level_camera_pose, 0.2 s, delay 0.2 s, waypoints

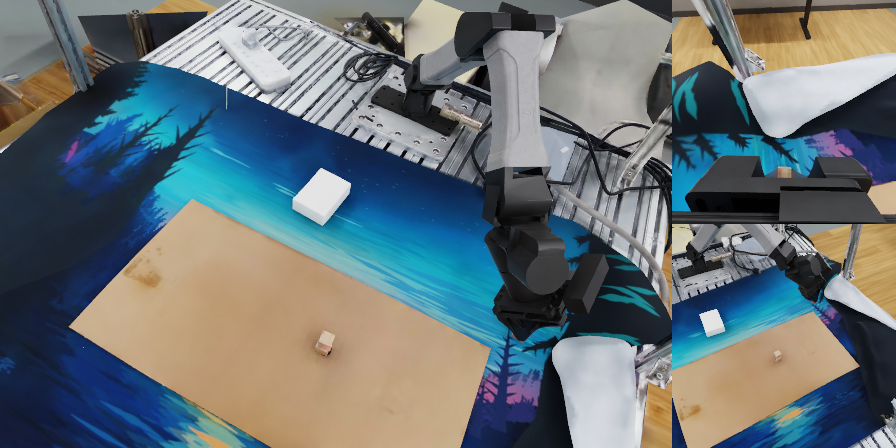R 369 662 314, 56 71 -43, -61 -1 -79, 17. Camera 680, 8 79 60, 99 -10 0
R592666328556571457439499421017

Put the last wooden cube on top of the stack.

R592663328556571457439499421000
